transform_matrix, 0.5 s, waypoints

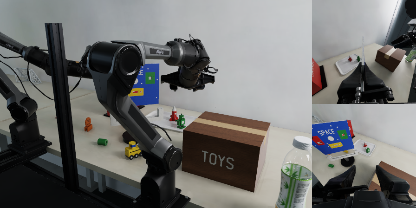R 265 -226 268, 67 46 -58, 56 -83 -1, 60. L 241 61 283, 77 -60 -21, -61 -79 0, 5. Camera -507 -614 491, 79 52 -31, 55 -84 0
right matrix: 0.488 0.562 0.668 0.265 0.321 -0.827 0.462 -0.226 0.812 -0.011 -0.584 0.268; gripper: 0.060
left matrix: 0.162 -0.612 0.774 0.241 -0.127 -0.791 -0.598 0.061 0.979 -0.002 -0.206 0.283; gripper: 0.005

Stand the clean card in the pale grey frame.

right matrix: 0.488 0.563 0.667 0.265 0.321 -0.826 0.463 -0.226 0.812 -0.012 -0.584 0.268
left matrix: 0.194 -0.627 0.755 0.247 -0.149 -0.779 -0.609 0.053 0.970 0.006 -0.244 0.279; gripper: 0.000
